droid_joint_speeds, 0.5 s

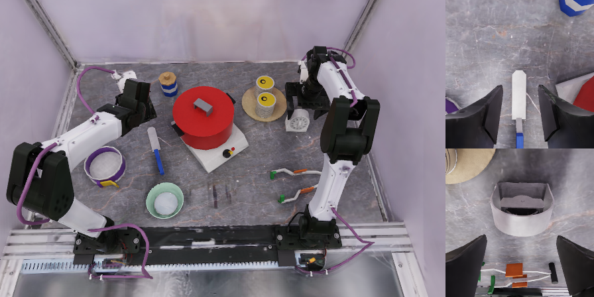R joints -5 120 101 -62 0 -2, 407 -338 96, 16 1 -99, -4 -100 -2, 87. L joints -20 91 61 -18 -28 -30, 399 221 134, 73 20 -65, 32 -95 7, 45. Camera -150 -31 903, 47 -2 -88, -2 -100 1

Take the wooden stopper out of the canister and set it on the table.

[0.00, 0.00, 0.00, 0.00, 0.00, 0.00, 0.00, 0.11, 0.51, 0.43, 0.50, 0.48, 0.58, 0.47]
